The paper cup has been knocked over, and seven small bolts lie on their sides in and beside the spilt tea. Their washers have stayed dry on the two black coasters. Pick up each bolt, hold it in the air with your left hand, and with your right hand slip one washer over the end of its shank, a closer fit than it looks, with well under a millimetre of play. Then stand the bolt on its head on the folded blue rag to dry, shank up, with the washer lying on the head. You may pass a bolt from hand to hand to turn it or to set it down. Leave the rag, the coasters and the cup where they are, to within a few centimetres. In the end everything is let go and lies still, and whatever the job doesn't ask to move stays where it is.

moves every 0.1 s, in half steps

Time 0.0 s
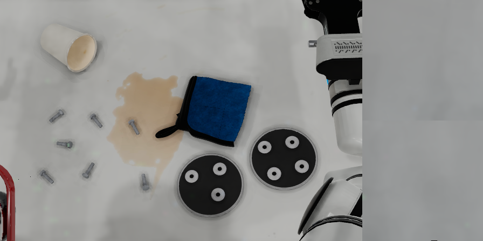C563 R530676392497498600599514504062e522631285 L378682379503495600599488496063e375636276

R497504490490500503470 L511500492495512505465
R495508483483500505470 L522500486489524510465
R496496476477500510481e572392588 L515500477488530512477
R497490470475502510500e557400568 L516500473486532516494
R495496468475502508500 L528502469486534516500e422456482
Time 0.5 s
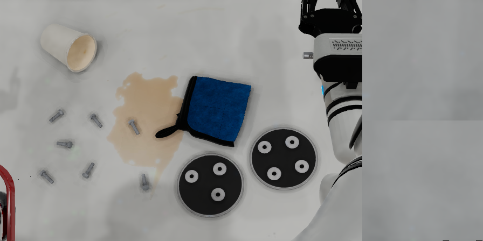C563 R527680385496515599598520501034e533615298 L387682375527505596596495474028e358628275

R495500470475502508500 L528500469486532516500e432456482
R495504468477504508500 L527506465484532517500
R493504469477504508500 L532504469486534516500
R491508467475502508500 L531498475488534516500
R493508469475502508500 L536496474488536516500e462450514
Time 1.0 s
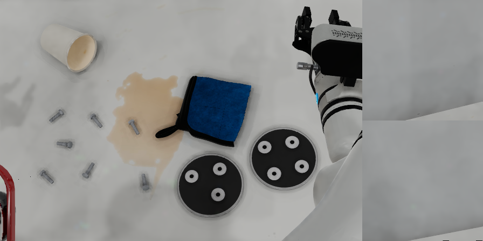C563 R524682377496535594596526494034e537602304 L395683367550520585586500449028e346617276

R493508467477504506500 L535496474488536516500e468450513
R493510467477504506500 L532502471487534518500
R489510467475504508500 L536500472486534516500
R491510467475506506500 L537494476488536516500
R489508467477506506500 L537494478490536516500e496454539
